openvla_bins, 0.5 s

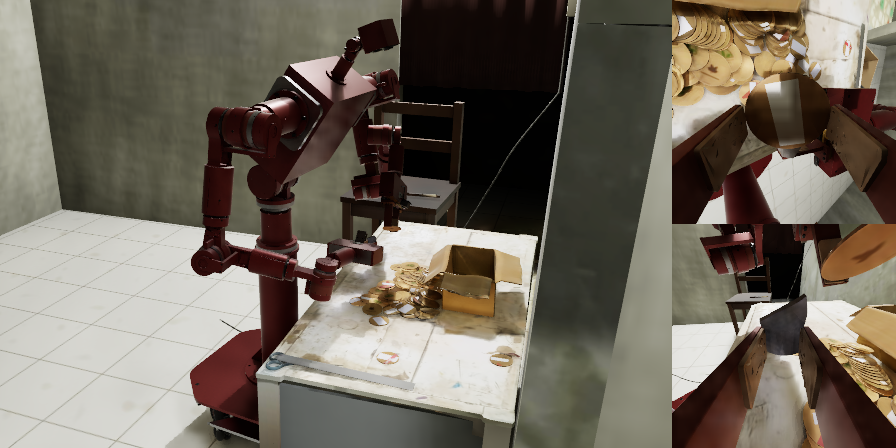R 100 63 1898, 44 -15 88, 89 15 -42, 22. L 163 3 1894, -9 97 -24, -36 -26 -90, 55. Base. Head 0 70. Camera 841, 0 -94 -34

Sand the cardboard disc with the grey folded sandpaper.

128 137 135 104 123 141 0 158 133 119 146 123 115 182 128 128 128 128 128
